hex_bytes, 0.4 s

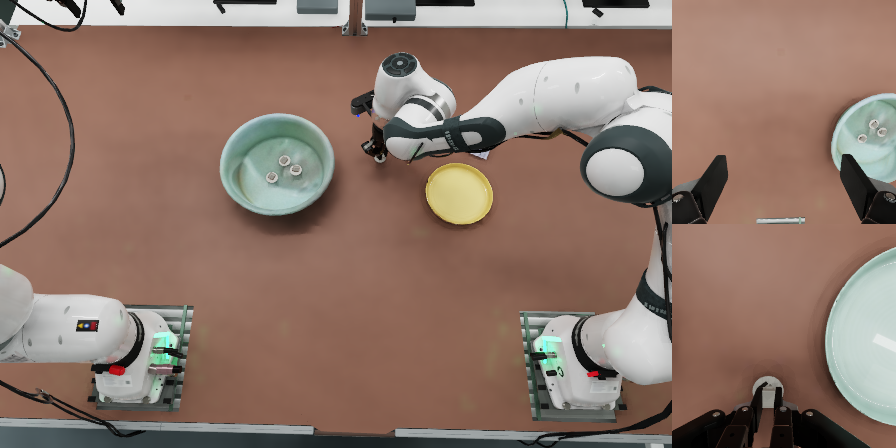R 121 1003 564, 0 100 -1, 88 0 48, 16. L -480 621 671, 5 100 3, 100 -5 0, 89. Camera 1038, -1 94 33, 100 1 0

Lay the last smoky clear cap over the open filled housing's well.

8007FC8028018127F177B800800800800800800000
